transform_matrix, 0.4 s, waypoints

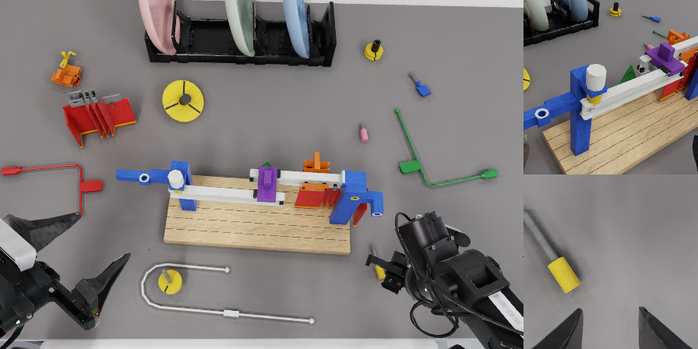R 167 -269 64, 23 -6 -97, -39 -92 -4, 29. L 169 188 274, 70 -60 -38, -61 -78 11, 85. Camera -5 9 853, 42 -4 -91, 0 -100 4
right matrix: 0.891 -0.390 0.233 0.167 -0.388 -0.920 -0.058 -0.269 0.237 -0.038 -0.971 0.064; gripper: 0.029
left matrix: 0.366 -0.610 0.702 0.169 -0.159 -0.785 -0.599 0.188 0.917 0.107 -0.385 0.274; gripper: 0.085

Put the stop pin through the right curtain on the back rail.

right matrix: 0.917 0.073 0.392 0.169 0.055 -0.997 0.058 -0.255 0.395 -0.031 -0.918 0.062; gripper: 0.030
left matrix: 0.367 -0.610 0.702 0.169 -0.160 -0.785 -0.598 0.188 0.916 0.107 -0.386 0.274; gripper: 0.086
